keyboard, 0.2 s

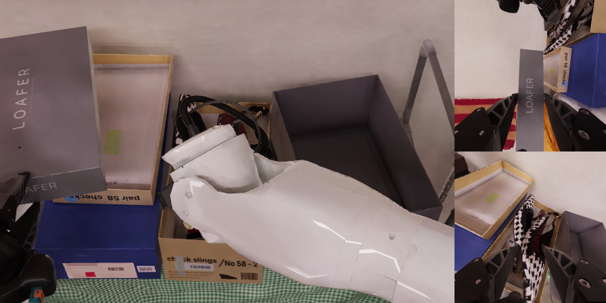R -15 760 493, -3 81 58, 90 -23 36, 48. L -240 681 417, 17 26 95, 6 96 -27, 45. Camera 908, 0 82 58, 100 0 0

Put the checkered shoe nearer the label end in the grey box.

R> f2 x2 L> x45
